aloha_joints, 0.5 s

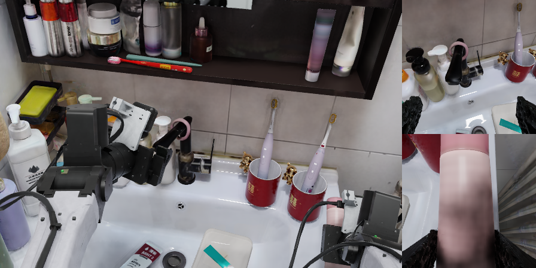R joints -11 58 25 -12 -10 -7, 286 -217 91, 70 3 -71, 1 -100 -3, 51. L joints 12 45 43 -22 25 15, 296 179 269, 90 -25 -37, -29 -95 -7, 90. Camera -252 0 717, 80 11 -59, 16 -99 3
[0.215, 0.780, 0.743, -0.378, 0.443, 0.256, 0.96, -0.187, 1.020, 0.433, -0.216, -0.167, -0.129, 0.54]

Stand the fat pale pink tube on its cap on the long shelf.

[0.078, 0.869, 0.348, 0.699, 0.740, 0.486, 0.75, -0.086, 1.111, 0.883, -0.842, -0.542, 0.297, 0.48]
